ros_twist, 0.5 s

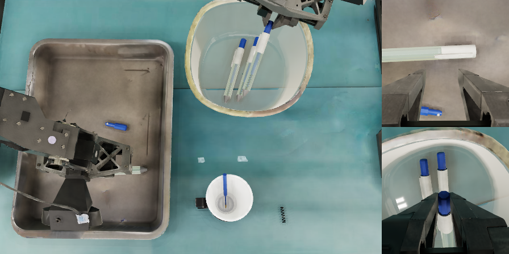R 236 -151 122, 10 5 -99, -33 -94 -8, 11. L -27 170 53, 2 0 -100, 1 100 0, 30. Camera -157 -4 812, 26 0 -97, 1 -100 0

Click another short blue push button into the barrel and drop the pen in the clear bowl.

right_twist: {linear: {x: 0.000, y: -0.001, z: -0.039}, angular: {x: -0.08, y: 0.06, z: 0.08}}
right_gripper: {position: 0.000}
left_twist: {linear: {x: 0.000, y: -0.001, z: 0.000}, angular: {x: 0.02, y: 0.00, z: -0.69}}
left_gripper: {position: 0.031}
